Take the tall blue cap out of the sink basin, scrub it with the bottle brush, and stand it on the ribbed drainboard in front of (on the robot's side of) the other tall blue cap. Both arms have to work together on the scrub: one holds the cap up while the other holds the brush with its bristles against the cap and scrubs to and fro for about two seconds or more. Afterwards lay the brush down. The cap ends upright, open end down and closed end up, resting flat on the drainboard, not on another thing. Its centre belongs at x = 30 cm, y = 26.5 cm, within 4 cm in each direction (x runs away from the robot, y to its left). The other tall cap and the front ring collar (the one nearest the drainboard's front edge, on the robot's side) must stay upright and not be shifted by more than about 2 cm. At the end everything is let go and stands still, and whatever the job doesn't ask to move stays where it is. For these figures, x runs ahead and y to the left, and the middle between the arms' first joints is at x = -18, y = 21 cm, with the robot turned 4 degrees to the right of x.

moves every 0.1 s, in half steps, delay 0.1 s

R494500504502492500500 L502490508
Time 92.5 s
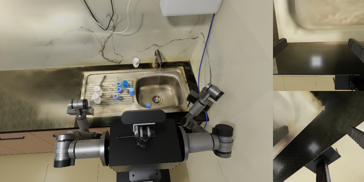C557 R601772379501600499576499434092e576749347 L398773373495597523600504502092e414758328

R483498509502486498500 L501484510
R467498516504470496500e456492492 L505464524498504500500
R455498522508458496500e445490487 L508448538498506500500
R438496527510448499500 L511432553498506498492e518438583
R434496532512440497500 L515422559498508498492e519424587
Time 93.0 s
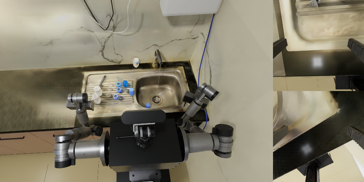C557 R594771383504600504590499456092e570748344 L399763381496597523600505498091e414750339

R432496532512438497495 L517422565498508498491
R434496532512438499495e461494482 L514428567498508500494
R434496532512438501500e463492484 L516444575500510500491
R432496532512438503500 L520464581498510498493
R432494532512438505500 L521482591498510498490
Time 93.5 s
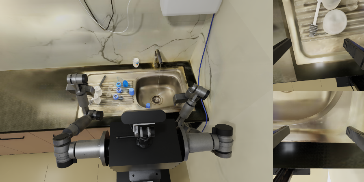C557 R577770392499599517599499513088e562747340 L404745400498598522599504489078e417731357

R432494530512440507500 L521496595496512498492
R434496531512440507500 L523498597498512498489e507448526
R432496532512438507500 L523500599498512498492e504442528
R432494532510438509494 L521510593496512500490
R432494530507438510494 L519516587496512500492
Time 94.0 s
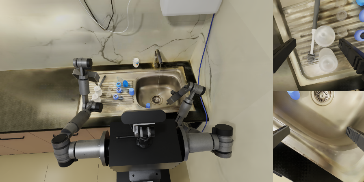C557 R559770400482596521575499566087e562747340 L411744427503598520598502478063e417718365

R434496531507440512500 L516530575498510498492
R436500529507442512500 L515542565500508498494
R442516527505448510500 L511548549498508500494
R447532523503452510500 L508550538496506500500
R453548521501456510500 L503536524
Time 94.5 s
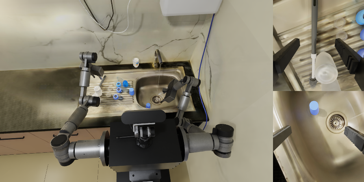C557 R543772408463592511529500596083e564744346 L415754445505598518595500470053e415707369

R455562520502460508500 L501522514
R459566518502464508500 L500512504
R461568518500464508500 L500506498
R463562516500468508495 L498504496e490508499
R467554512500472508495 L498504496e488508499
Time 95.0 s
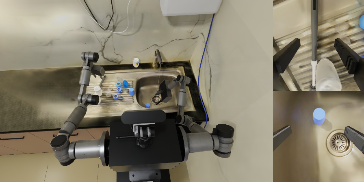C557 R532790413455589496493500600082e568743350 L416757449506598518595500469052e414704370

R477536509500482504500 L498504496
R484522505498490502500 L498506496
R490508503500494502500 L498504498
R496500500
R496498500
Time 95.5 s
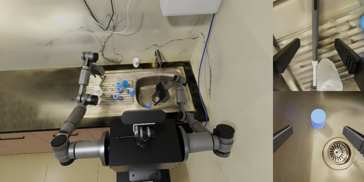C557 R528798415453588490481501598079e571740354 L415757449505598518595500469052e413704370

R494496500
R496498500
R496498502
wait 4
R496506500 L500508500
R492512498 L498516500500502500500
R484526497 L494532500498504502495
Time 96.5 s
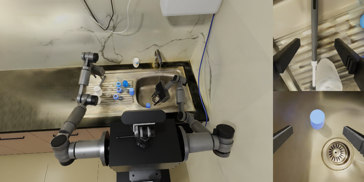C557 R528798415453588491481500598079e571740354 L415759448506598517595500469052e413705370

R478538497 L492546502496504502495
R472548494500500500493 L492556502496502500493
R468556492500500500493 L492564502498502502494
R470552492500500500489 L494562502498502502493
R472550493498500500491 L498558502498500500495
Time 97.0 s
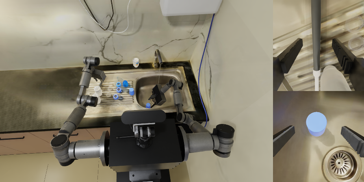C557 R521810414453588491481500598071e569741352 L414773449505599514594500467044e411707369

R478538495500500500491 L498544500
R484530495500500500493 L500532500e492516496
R490520497500500500460 L500522500500502500460
R496510500500500500460 L500512500500500500460
R498504500500500500460 L500504500500500500470
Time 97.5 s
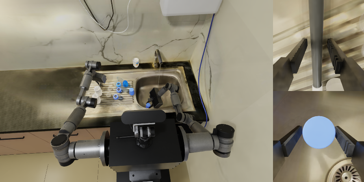C557 R516818412453588490480501598044e569741352 L413782449505599514594500467024e410709369

R500500500500500500463 L500500500500500500483
R500500500500500500463 L500500500500500500486
R500500500500500500463 L500500500500500500486
R500492500 L498498502500500500486
R500484500 L496494502
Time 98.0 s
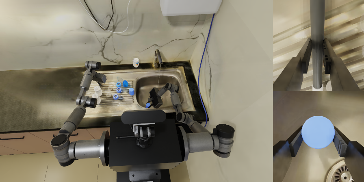C557 R516818413453588490481500598038e569741352 L413782449505599514594500467015e410709369

R496462498 L490484503
R492444498 L488474505
R484424493 L488450505
R480410491500498500490 L490434503
R476402491 L494418504
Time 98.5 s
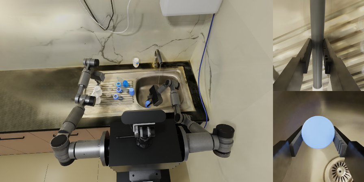C557 R514804411453588490480501598038e565740351 L411775450504599513594500467015e409704370

R475398489 L496404502
R473400489500498500490 L504408500502498500490
R474398491 L512416499502494500490
R469404486500496500490 L532442494502486500490
R463410484 L549464489504480498490
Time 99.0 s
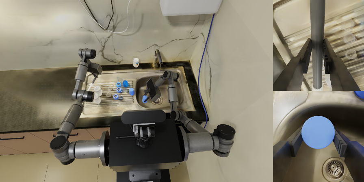C557 R507777409453588489478501598038e557732353 L411752450504599515596501471015e410696371

R449426479500498500490 L565490481504474498490e528548492
R437442473500496500490 L575510476504470500490e539554488
R422454466500494500490 L582516474504470500490
R414466463500494500490 L579516476502468498490
R420472466 L579514476502466500490
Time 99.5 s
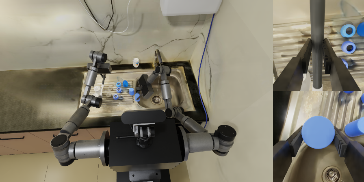C557 R490760402453588487475501597038e548723353 L430751445501598519600500498015e421706369

R432476468500496500490 L581510476504468500490
R453484477 L571510480504472500490
R471490486502496500490e500494504 L561508481504474502490
R486496495e508502508 L543506486502484500490
L527504491502490500490
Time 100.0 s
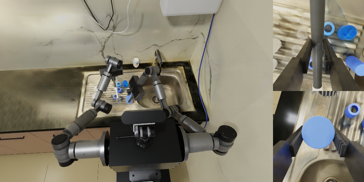C557 R477756395454588486472500596038e542718352 L448753440495597522597500525015e435711364

L512502497
hold
hold
hold
L509498511
L521496521
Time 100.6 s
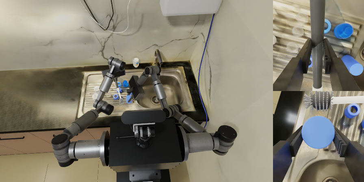C557 R477756396454588486471500596038e543718352 L452754439493597522596500529015e438711363

L531496526
L539496528
L532496502
L521496477
L516504469
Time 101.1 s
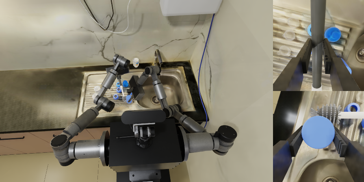C557 R477756396454588486472500596038e543718352 L459753442493597523596500528015e440703365

L514506467e498534492
L504502494e488502505
L495502524
L490496536
L492494536
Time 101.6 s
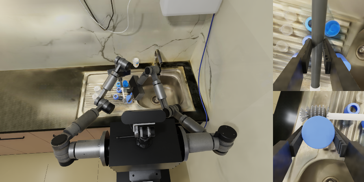C557 R477756396454588486472500596038e543718352 L461754440493597522596500528015e440706364

L502498504
L509500476
L514504467
L512506465
L504502496e492500504
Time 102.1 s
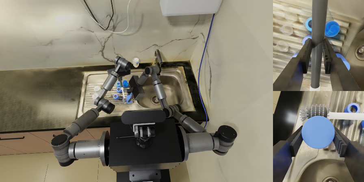C557 R477756396454588486472500596038e543718352 L461753439493597523596500528015e440705364

L497500526e483466517
L490494536
L494494536
L502496508
L507500476
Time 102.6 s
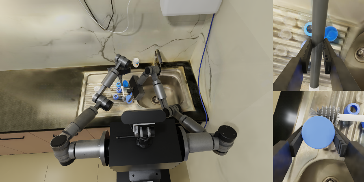C557 R477756396454588486472500596038e543718352 L461753444493597523596500528015e439700366

L512504467
L512506465
L504502494
L497500526
L494498536
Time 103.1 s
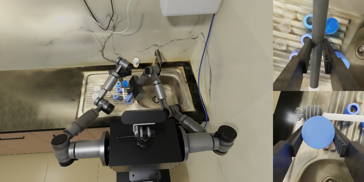C557 R477756396454588486472500596038e543718352 L463754439493597522596501528015e440706364

L496494536
L502498504
L509498476
L512504467e494542494
L510504466e494538494
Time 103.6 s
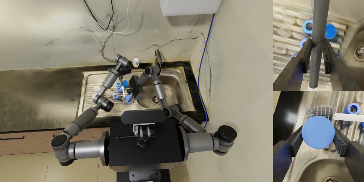C557 R477756396454588486472500596038e543718352 L463753441493597523596500528015e440701365

L504502494
L497502524
L494496536
L494496536
L497496520
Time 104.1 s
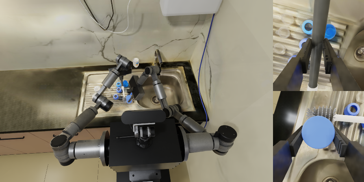C557 R477756396454588486472500596038e543718352 L462754444493597522596501528015e439699366

L502494506
hold
hold
hold
L490498501498502498490
L478496501498506498490
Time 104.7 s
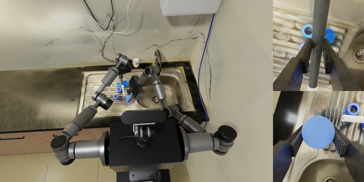C557 R477756396454588486472500596038e543718352 L462753445493597522596500528015e438696367

L452492503498514500490
L432490506498520500490
L411488507496524500490
L399486509494528500490
Re510506507 L393486510494528500490
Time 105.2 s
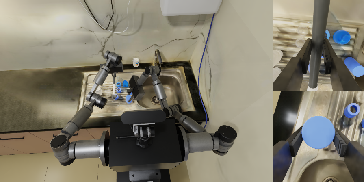C557 R477756396454588486472500596038e543718352 L446750447498598520599500511015e427699369

Re512506509 L395488510496528502490
R500504506500508500490 L393494510496528502490
R495506510500514500490 L393498510496530500490
R491514522500528500490 L409514509496524500490
R488522533500540500490 L425528508498518502490
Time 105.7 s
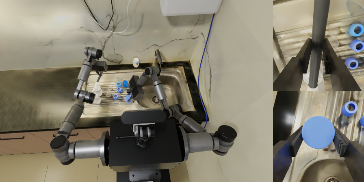C557 R476757398453588490480500598038e544720352 L418749449502599516599500484015e410696372

R488530535500544500490 L454554504498514500490
R486536537500546502490 L476576501498508500490
R486542531500540502490 L492590498
R489548525500532500490e509526488 L500594496
R489546519500524500490e514524497 L502584496
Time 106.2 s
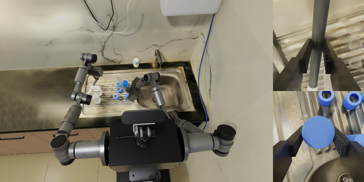C557 R473766408453588510521500598038e542726345 L410767450504599514597500476015e405701371

R493542514500516500490 L504570496
R496534506500508500490 L504550496
R496526502500504502490 L504536496
R496516500 L502522498
R498510498 L502512500
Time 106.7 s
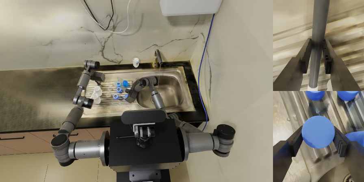C557 R472775411454587516532500595038e543730343 L411781450504599514597500476015e405708369

R498504498 L500506500
R496502496e511504511
R496500496e511504511
hold
hold
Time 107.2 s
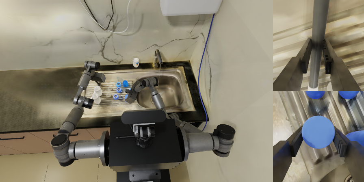C557 R472776411454587516532500595038e545731344 L411782450504599514597500476015e406708369

hold
hold
hold
hold
hold
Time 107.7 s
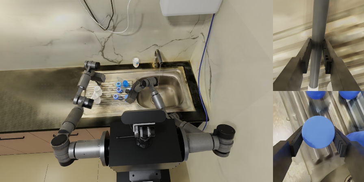C557 R472776410454587516532500595038e545731344 L411782450504599514597500476015e406708369

R500502500500500500518 L500500500500500500522
R500500500500500500518 L500500500500500500522
R500500500500500500514 L500500500500500500516
hold
hold
